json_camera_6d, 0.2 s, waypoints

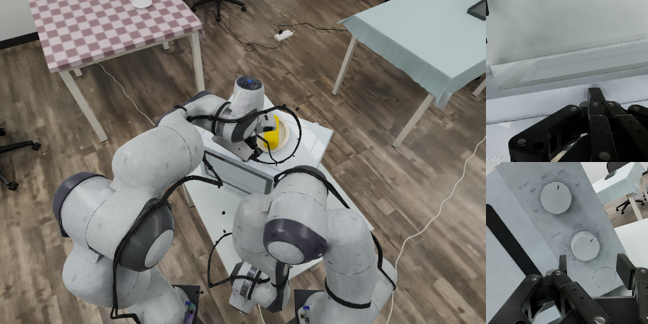R 145 211 1086, 46 -74 50, 76 61 20, 57. L 7 -15 1041, -2 57 82, -80 -50 32, 0. Camera 1129, 2 -56 -83
{"right": {"position": [0.145, 0.211, 1.086], "rotation": [0.456, -0.286, -0.843, 0.763, 0.613, 0.205], "gripper": 0.057}, "left": {"position": [0.007, -0.015, 1.041], "rotation": [-0.599, 0.651, -0.467, -0.800, -0.504, 0.324], "gripper": 0.000}}

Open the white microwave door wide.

{"right": {"position": [0.145, 0.210, 1.086], "rotation": [0.456, -0.286, -0.843, 0.763, 0.613, 0.205], "gripper": 0.057}, "left": {"position": [0.007, -0.011, 1.047], "rotation": [-0.599, 0.654, -0.462, -0.801, -0.504, 0.324], "gripper": 0.000}}
